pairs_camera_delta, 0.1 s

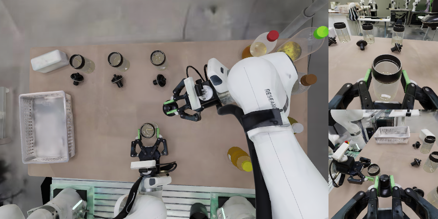R 19 -7 656, -81 28 52, -28 -96 8, 21. L -60 81 796, -5 -96 26, 99 -9 -13, 62. Camera 852, -14 -1 -99

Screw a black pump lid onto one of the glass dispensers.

R: position x=-25 y=+24 z=+4 rotation rx=-2.2 ry=-3.7 rz=-4.7 grip=-21 | L: position x=+0 y=+0 z=+0 rotation rx=-0.1 ry=-0.1 rz=+0.1 grip=-40
